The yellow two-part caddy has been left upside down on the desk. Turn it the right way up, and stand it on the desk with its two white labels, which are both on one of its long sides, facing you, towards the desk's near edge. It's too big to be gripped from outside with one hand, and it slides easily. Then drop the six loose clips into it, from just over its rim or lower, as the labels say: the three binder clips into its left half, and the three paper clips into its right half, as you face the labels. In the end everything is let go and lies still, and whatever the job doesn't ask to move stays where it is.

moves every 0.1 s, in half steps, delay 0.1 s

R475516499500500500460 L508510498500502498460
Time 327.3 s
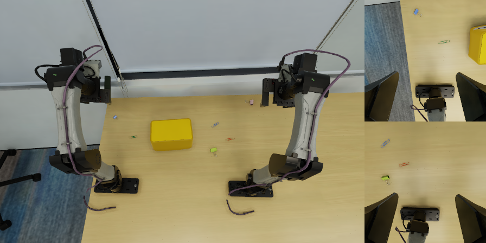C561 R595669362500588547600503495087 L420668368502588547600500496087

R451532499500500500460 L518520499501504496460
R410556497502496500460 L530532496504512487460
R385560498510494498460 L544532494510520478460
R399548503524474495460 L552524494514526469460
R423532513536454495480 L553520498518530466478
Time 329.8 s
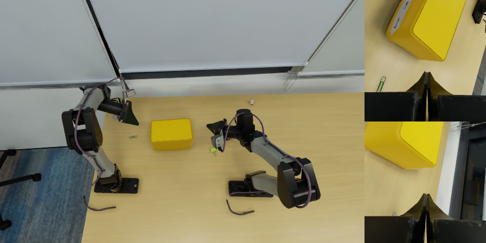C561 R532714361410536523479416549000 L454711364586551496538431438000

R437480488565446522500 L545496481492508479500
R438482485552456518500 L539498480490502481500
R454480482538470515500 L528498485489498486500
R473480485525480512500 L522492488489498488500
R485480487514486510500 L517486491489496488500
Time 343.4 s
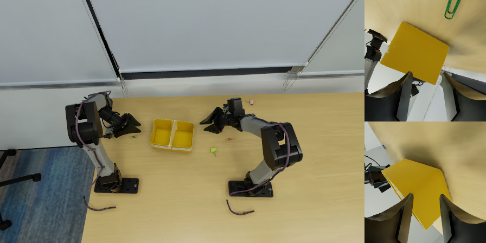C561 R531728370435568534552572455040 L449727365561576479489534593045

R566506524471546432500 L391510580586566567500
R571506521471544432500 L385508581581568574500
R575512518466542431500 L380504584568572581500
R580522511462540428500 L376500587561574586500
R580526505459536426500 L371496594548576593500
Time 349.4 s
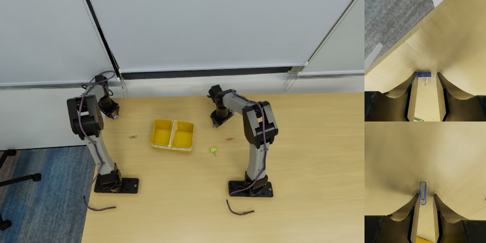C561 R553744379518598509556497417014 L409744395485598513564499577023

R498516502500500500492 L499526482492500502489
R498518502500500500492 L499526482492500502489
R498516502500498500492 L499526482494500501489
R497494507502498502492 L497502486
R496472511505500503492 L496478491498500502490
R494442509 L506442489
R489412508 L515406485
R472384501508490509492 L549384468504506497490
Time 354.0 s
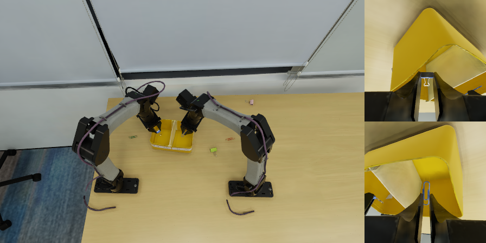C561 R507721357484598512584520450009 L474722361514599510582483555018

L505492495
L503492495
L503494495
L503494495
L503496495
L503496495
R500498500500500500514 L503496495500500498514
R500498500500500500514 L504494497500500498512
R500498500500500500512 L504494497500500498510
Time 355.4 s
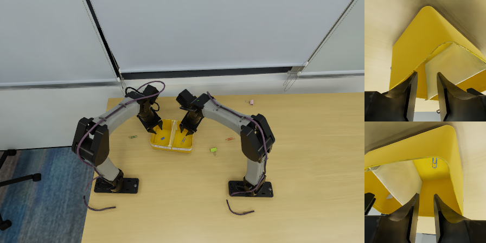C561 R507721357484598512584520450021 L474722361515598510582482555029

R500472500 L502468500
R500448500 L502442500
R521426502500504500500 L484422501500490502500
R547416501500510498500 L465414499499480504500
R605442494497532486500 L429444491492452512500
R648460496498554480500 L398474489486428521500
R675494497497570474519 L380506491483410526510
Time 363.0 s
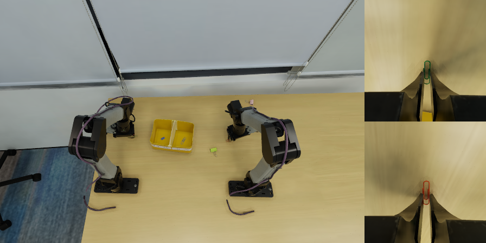C561 R569744357519598503525499403009 L436744362479598497485500599009

R485398507 L506426497499516494491
R447374502507486505492 L513412506503536485491
R416370486506472509492 L521410504506554478491
R386386469501460514492 L530418498503568475491
R373400463497456517492 L539424492503574473491
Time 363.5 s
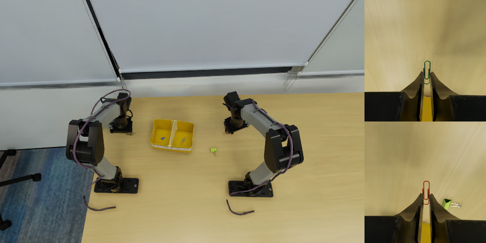C561 R561728361516598512534506406009 L436734362482598499499501600009

R367412463496454521492 L546426495505578471491
R363418463496452523492 L548424497506578470491
R357434464492450524492 L551424498508580470491
R353450465490450522492 L553424500510580469491
R348478464488450521492 L555426498514580469491
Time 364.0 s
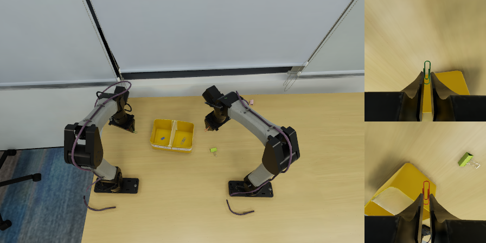C561 R533712358499598519560516422009 L441725362495600504540499592009

R346496464488450521492 L558426495514582469491
R378522470491464516492 L558426495515570473491
R407540481494478513492 L560426497516558477491
R441540491498490511492 L556432495513540481491
R461540497500496510492 L552438494509526484491
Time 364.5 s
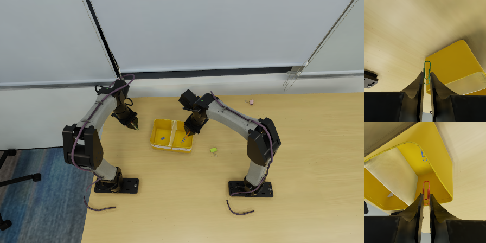C561 R512716353490599512576515437009 L447717363507600506568490572009

R475530495498498509492 L538450495508516486491
R477516494497498507492 L530460496508512488491
R477504494498498509492 L526466497508510488491
R478500494497498507492 L524468499508510488491
R480500492497498507492 L525468501508510488491
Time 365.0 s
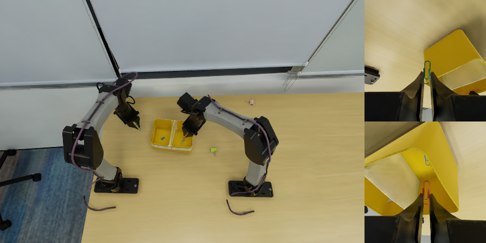C561 R509721354488598513577517438009 L450714362509599506573489568009

R482500491497498505492 L525468501510510488491
R482500491497498505492 L525468501510510488491
R484500491497498505492 L525468503510510488491
R484502491497498505492 L525468503510510490491
R484500491497498505492 L525468503510510490491
R484502491497498505492 L525468503510510490491
R484500491497498505492 L525468503510510490491
R484502491497498505492 L523468504510510488491
R484502489497498505492 L521470502508508490491
R484500491497498505492 L516474501508506490491
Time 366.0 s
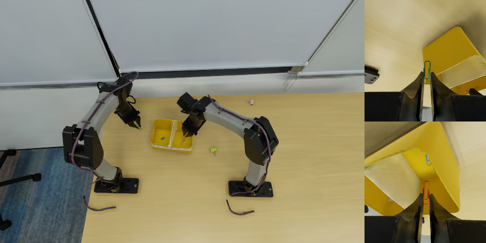C561 R509721354487598513577518438009 L451713362511599506574488566009

R484502489497498505492 L515476501509506492491
R484502489495498505492 L515476501509506492491
R484502489495498505492 L515476501509506492491
R484502489497498505492 L515478501507506493491
R484502489497498505492 L515478501507506493491
R484502491497498505492 L515478501507506493491
R486502489495498505492 L515478501507506493491
R486502489495498505492 L515478501507506493491
R486502489495498505492 L515480501507506493491
R486502489497498505492 L510486500505504495491
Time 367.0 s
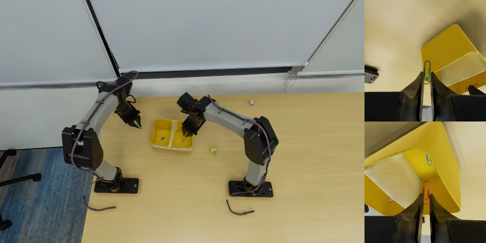C561 R509721354487598513577518439009 L452711362513599508575485565009

R486502489497498505492 L506494501
R488502490
R488500490
R488500492
R488500492496498503514 L506498501
R488500492496498503514 L512498500
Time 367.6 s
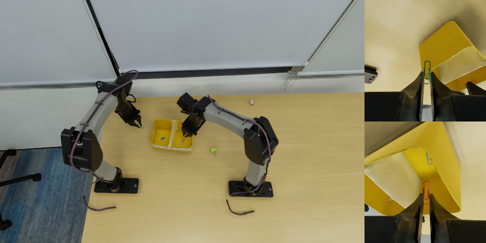C561 R509721354486598513577518439009 L453710362514599509575483564009

R488500492496498503512 L525498501
R488500492 L533500502
R488474492 L551500502500500500491
R491446494 L562504504500500500491
R512424510 L585508506502506502491
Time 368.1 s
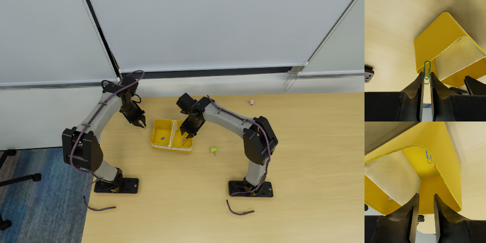C561 R508721353486598512577519439022 L460708361516598510578482559009

R539416521 L598514510503512504491
R591444538493516497500 L609518516505516503491
R631462556491532498500 L612518521507516503491
R653478564489548498539 L611518526509514502491
R654486560490552500539 L611518527511514504491
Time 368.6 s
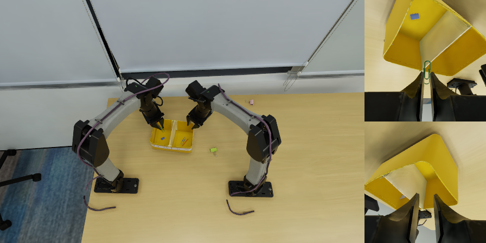C561 R518713364486598512569519430030 L482707358519598507587480545009

R649498553488554502522 L611532527513514504491
R642508552486556503500 L609544526513516504491
R638514553487558505500 L583562527511508502491
R635522555487558505500 L559574529509502502491
R631534558485560507500 L531572533507494503491
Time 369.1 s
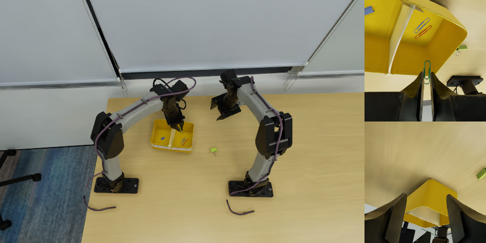C561 R549714379490599512537515408060 L503710357521598508593478529009

R629538565487562507500 L516570530507492503491
R627528575491562508500 L506566521505492505491
R627518588498562509500 L501560518503492506491
R629516589500564510500 L501548518503492506491
R630520585498564511500 L501544518503494506491
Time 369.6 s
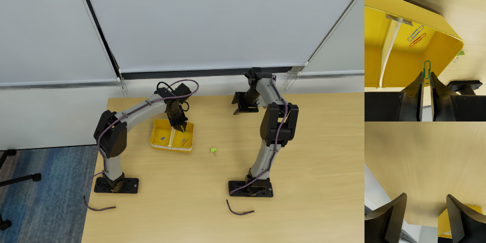C561 R577724393490599507497507400060 L506716359522597510593476529009

R630524581498548509500 L499542516502494508514
R629524579497534507500 L499542515502494508513
R614528562495518505500 L497542515502494508510
R595534541493508505500 L497542515502494508500
R557536511491502506500 L497516515502494508500
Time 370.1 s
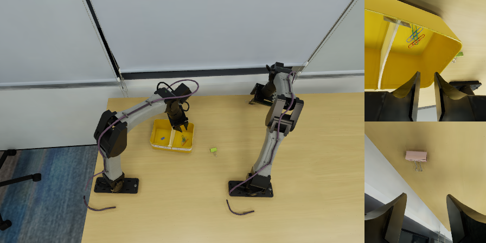C561 R604731413491599513470509405060 L506716359523597510593475529021

R527536493491498506500 L497490515502494508500
R507520482491496506500 L478468514502492508500
R501506485493498505500 L458456512502490510500
R500500488494498503500 L407474506501474518500
R500498488494500503500 L367478505504460522500
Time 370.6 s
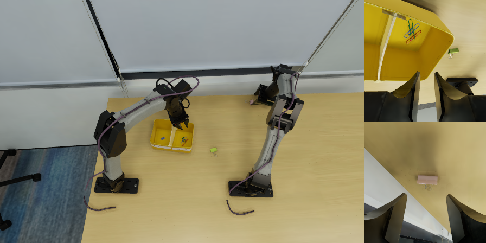C561 R610737415490599511469507405060 L506710359523597511592475529021

R502498487494500503500 L337486509507448525539
R504498487494500503500 L328498507506444529539
R504498487494500503500 L332512506502442532523
R502498487494500503500 L334520504498444533500
R502498487494500503500 L331518502496442533500
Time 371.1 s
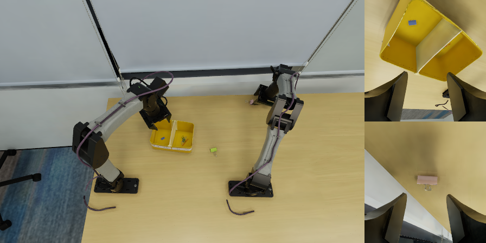C561 R610737414490599511469507405060 L478704359509598518583483553060

R502498487494500503500 L331516498494444534500
R502498487494500503500 L332512494494450530500
R502498487494500503500 L331514490491454528500
R500498490 L345514487490470524500
R501498494 L363514486491486518500
